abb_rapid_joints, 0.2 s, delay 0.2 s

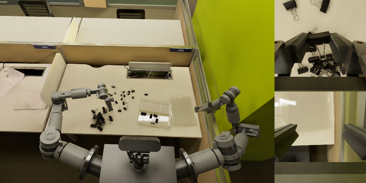R joints 128 -43 -79 -114 65 134 43, 402 -478 272, 24 3 -97, -4 -100 -4, 74. L joints 20 59 -10 -87 -75 77 -9, 492 261 111, 3 -5 -100, -90 -43 -1, 38. Camera -178 8 1437, 54 1 -84, 4 -100 1
T_ROB_R: MoveAbsJ [128.4,-42.9,-78.6,-114.3,65.4,134.4,42.7], vmax, fine, tool0;
T_ROB_R: g_MoveTo 74.2;
T_ROB_L: MoveAbsJ [19.7,59.4,-9.8,-87.3,-74.6,77.2,-8.8], vmax, fine, tool0;
T_ROB_L: g_MoveTo 37.6;

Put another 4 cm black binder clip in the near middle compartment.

T_ROB_L: MoveAbsJ [17.6,71.2,-10.7,-85.8,-70.5,78.3,-5.9], vmax, fine, tool0;
T_ROB_L: g_MoveTo 26.7;
